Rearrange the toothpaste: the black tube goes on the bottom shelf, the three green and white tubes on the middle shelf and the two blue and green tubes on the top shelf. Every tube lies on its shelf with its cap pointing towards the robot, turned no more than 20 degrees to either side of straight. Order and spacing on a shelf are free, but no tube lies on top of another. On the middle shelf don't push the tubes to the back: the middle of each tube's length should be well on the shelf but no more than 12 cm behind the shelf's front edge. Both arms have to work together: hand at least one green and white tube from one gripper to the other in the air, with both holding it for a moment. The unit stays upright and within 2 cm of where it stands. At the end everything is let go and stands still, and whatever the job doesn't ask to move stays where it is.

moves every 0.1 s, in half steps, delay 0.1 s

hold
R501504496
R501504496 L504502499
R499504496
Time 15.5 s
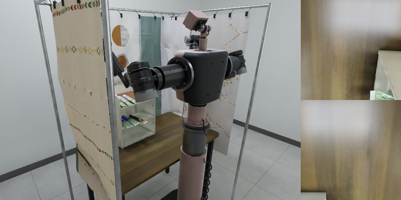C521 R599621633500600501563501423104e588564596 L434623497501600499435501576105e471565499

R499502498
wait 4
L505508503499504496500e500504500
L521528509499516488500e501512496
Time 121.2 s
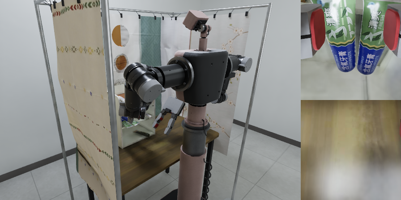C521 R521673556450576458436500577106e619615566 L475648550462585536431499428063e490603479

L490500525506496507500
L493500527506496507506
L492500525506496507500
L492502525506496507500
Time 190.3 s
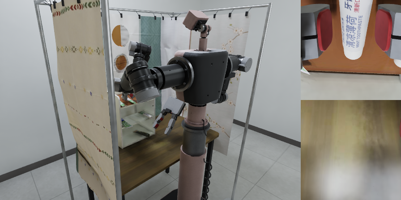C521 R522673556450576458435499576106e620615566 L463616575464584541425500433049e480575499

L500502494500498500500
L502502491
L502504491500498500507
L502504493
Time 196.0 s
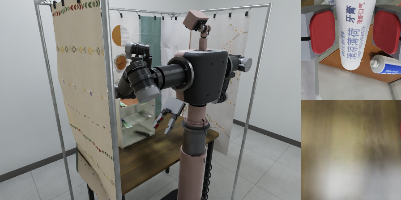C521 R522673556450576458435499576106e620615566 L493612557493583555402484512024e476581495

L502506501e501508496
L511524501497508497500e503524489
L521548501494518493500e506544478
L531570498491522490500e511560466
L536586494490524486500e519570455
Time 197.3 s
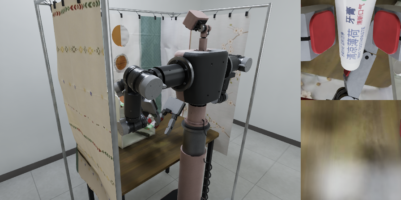C521 R522673556450576458435499576106e620615566 L509657549530586541415504553024e488613467

L504516491e505506488
hold
hold
hold
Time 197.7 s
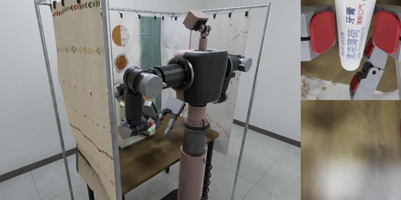C521 R522673556450576458435499576106e620615566 L510661547532586540416506554024e490614463

hold
L502506501500502500500e500500500
L505522509502510499500e501502496
L506546515502518499500e502504493
L510566514504522501500e503504489
L511580511504524501500e503506482
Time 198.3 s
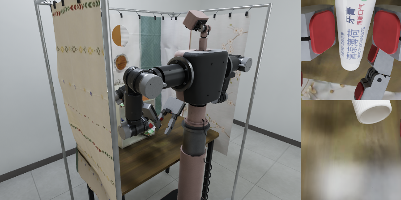C521 R522673556450576458435499576106e620615566 L511667550535585539422504562024e490615462

L511588503504524501500e502506485
L510584497504522501500e503504487
L509572494502516501500e502504491
L507544494500510500500e501502496
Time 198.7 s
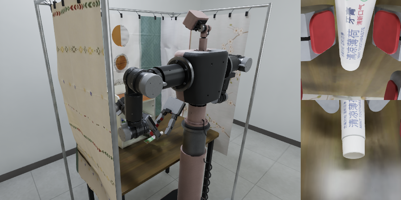C521 R522673556450576458435499576106e620615566 L513685551540584536433500574024e491616459

L503518495e500500500
hold
hold
hold
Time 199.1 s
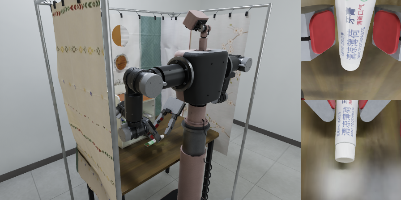C521 R522673556450576458435499576106e620615566 L514689549542584534436501577024e491616459

hold
R499510498
R499520496
R498522494
R499514496
R499514496
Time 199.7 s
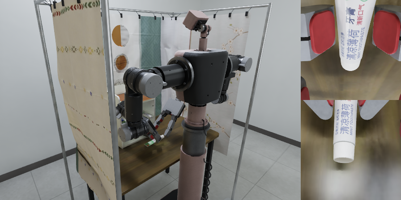C521 R521676556449575458436499577106e620615565 L514689549542584534436501577024e491616459

R497516497
R498516494500502500500
R499514496
R501512496
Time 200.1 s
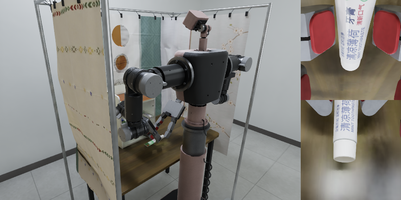C521 R521680556449575458436499577106e621615564 L514689549542584534436501577024e491616459

R499508498
R499508498
R499508498
R499508498
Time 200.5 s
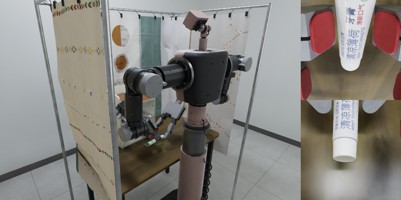C521 R521682555449575459436499577106e622616564 L514689549542584534436501577024e491616459

R499508498
R499508498
R499506498
R499506498
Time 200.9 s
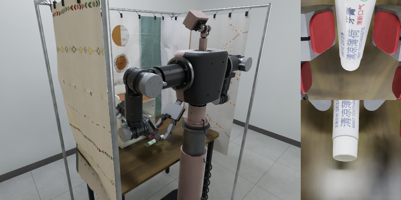C521 R521683555449575459436499577106e622616563 L514689549542584534436501577024e491616459

R500504500
R500504500
R500504500
R500504500
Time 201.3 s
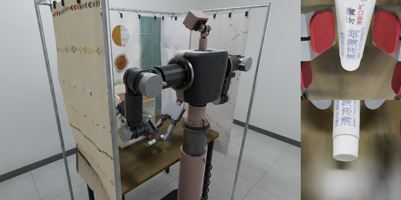C521 R521684555449575459436499577106e622616563 L514689549542584534436501577024e491616459

R500506500
R500506500
R499504498
R499504498
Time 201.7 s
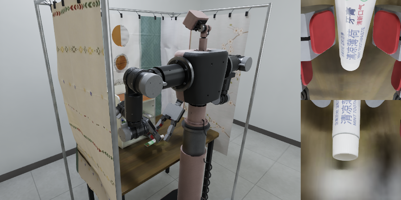C521 R520685555449575459436499577106e622616563 L514689549542584534436501577024e491616459

R500504500
R500506500
R500504500
hold
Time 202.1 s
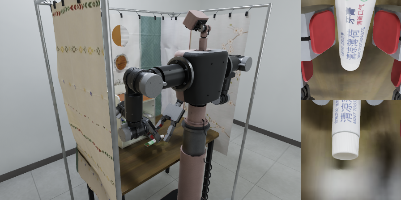C521 R520686555449575459436499577106e622616563 L514689549542584534436501577024e491616459

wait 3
R502504499
R502508501
R502506501
R502506501
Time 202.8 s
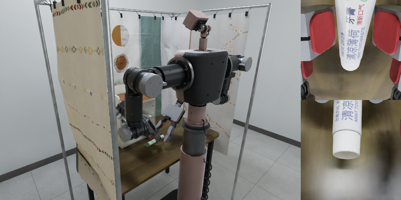C521 R521687555449575458436499577106e622616563 L514689549542584534436501577024e491616459

R501504502
R500504500498502501460
R502504499498502501460
R502504501500500500466
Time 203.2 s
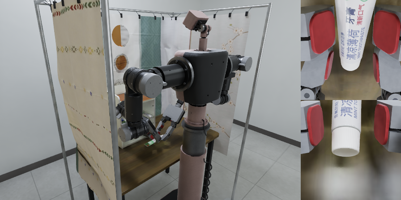C521 R521688555449575458437499577060e623616563 L514689549542584534436501577024e491616459

R501504502500500500460
R502504501
R502504501
R501504502500500500495
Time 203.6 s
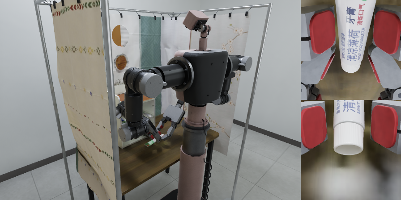C521 R521689555449575458437500577027e623616563 L514689550542584534436501577024e491616459

hold
R500500500500500500505
hold
hold
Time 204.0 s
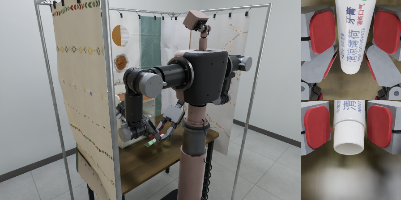C521 R521689555448575458437500577024e623616563 L514689550542584534436501577024e491616459

hold
hold
hold
R499502498
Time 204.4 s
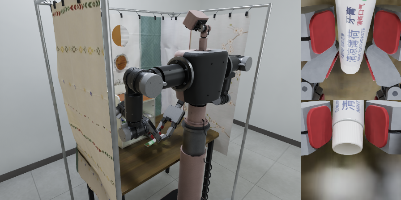C521 R521689555448575458437500577023e623616563 L515689550542584534436501577024e491616459

R498504499
hold
R498502499
R499502496
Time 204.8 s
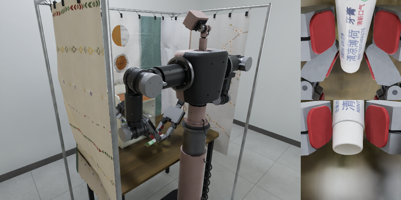C521 R521690555448575458437500578024e623616563 L514689550542584534436501577024e491616459

hold
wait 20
L498496499
L495492497
L495488495500500500540
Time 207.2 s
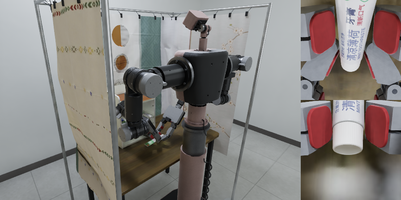C521 R521690555448575458437500578024e623616563 L514688549542584534436501577024e491616459

L493486496501500502540
L490482494501500502540
L489478491500500500540
L490482494500498500528
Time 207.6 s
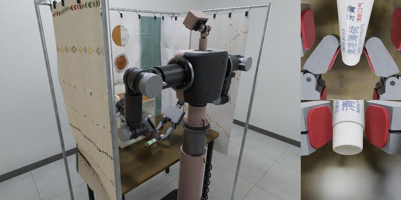C521 R521690555448575458437500578024e623616563 L512685548542584534436500577087e490616459

L490482494500498500510
L489478491
L490482492
L488482493
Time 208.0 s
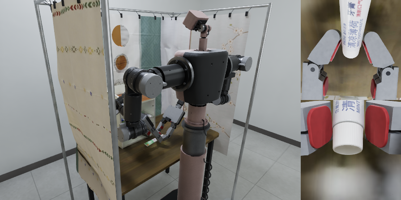C521 R521690555448575458437500578024e623616563 L510681546541584535435500576106e488616458

L487478491
L490482494
L496492499
hold
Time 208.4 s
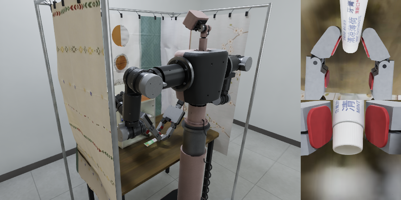C521 R521690555448575458437500578024e623616563 L508677545541584535435500576106e486616459

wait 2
R501494502e499500502
R500478500501500498500e493498504
R502460499502500493500e488494508
R505442503504500491500e482492511
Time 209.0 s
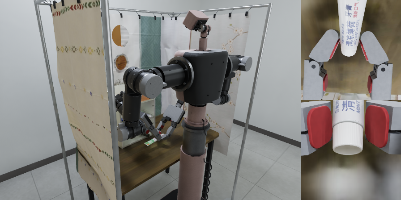C521 R522687555450576459437501578024e622616563 L508677545541584535435500576106e486616459

R508430506506504490500e478490512
R515424510507508488500e478490512
R525422516510512485500e475486515
R532422525513516486500e473486516
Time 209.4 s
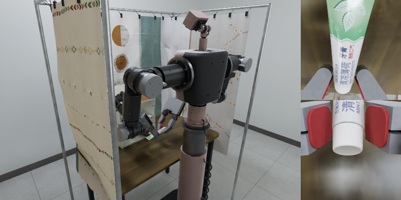C521 R525673556456582464441504581023e618614566 L508677545541584535435500576106e486616459

R537424527513520488500e475486515
R539430529513526488500e475484515
R537438529512528491500e475484513
R536446525511526493500e478486512
